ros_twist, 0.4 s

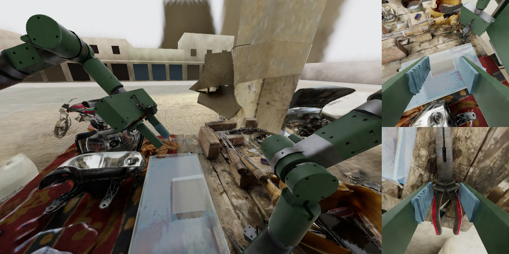R 251 -161 13, 1 0 -100, 52 -85 1, 40. L 442 81 251, -12 -63 -76, -99 17 1, 48. Base. Camera 132 -3 430, 91 0 -42, 0 -100 0

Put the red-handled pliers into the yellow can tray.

right_twist: {linear: {x: 0.001, y: -0.001, z: 0.060}, angular: {x: 0.00, y: 0.00, z: 0.00}}
right_gripper: {position: 0.000}
left_twist: {linear: {x: 0.000, y: 0.000, z: 0.000}, angular: {x: 0.00, y: 0.00, z: 0.00}}
left_gripper: {position: 0.047}
cmd_vel: {linear: {x: 0.000, y: 0.000}, angular: {z: 0.000}}
